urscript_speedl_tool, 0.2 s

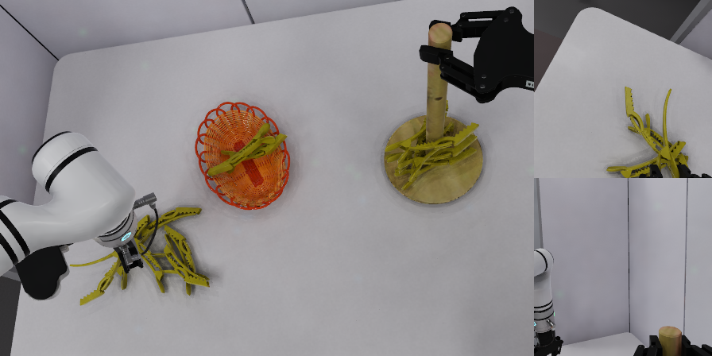R 42 541 322, -91 9 42, 42 0 91, 22. L -376 783 202, -29 95 5, -35 -16 92, 23. Camera 863, -21 92 34, 97 22 0

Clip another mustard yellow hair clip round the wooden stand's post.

speedl(in_tool([0.000, 0.000, 0.000, 0.00, 0.00, 0.00]), a=5) # right
rq_move(255) # right
speedl(in_tool([-0.094, -0.018, -0.052, 0.05, -0.25, -0.61]), a=5) # left
rq_move(213) # left
